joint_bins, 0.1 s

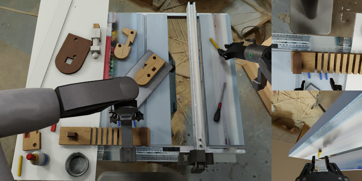R joints 88 42 -123 -53 -91 -20 -24, 645 -293 29, 54 34 -77, -53 85 0, 26. L joints -107 22 127 -99 -4 -15 -58, 368 65 33, 1 0 -100, -8 100 0, 70. Camera 172 32 909, 33 0 -95, 1 -100 0

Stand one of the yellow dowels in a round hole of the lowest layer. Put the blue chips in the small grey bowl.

125 124 129 134 129 128 128 92 130 127 129 129 130 129 130 254
